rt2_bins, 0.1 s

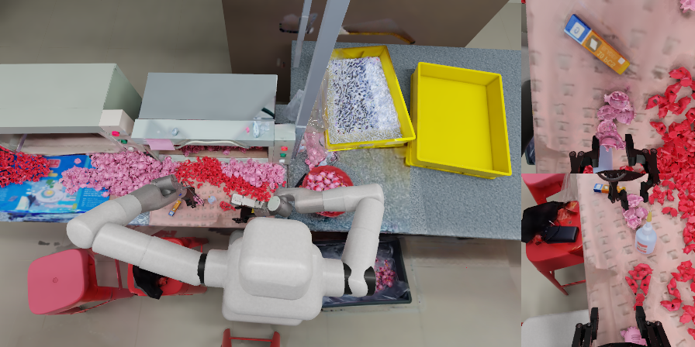R 228 152 74, -2 71 -70, 99 -9 -12, 46. L 288 357 56, 3 -19 -98, 96 27 -2, 32. Camera 21 40 1277, 32 2 -95, 6 -100 1

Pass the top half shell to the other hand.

0 127 142 141 152 134 126 83 128 128 128 128 128 128 189
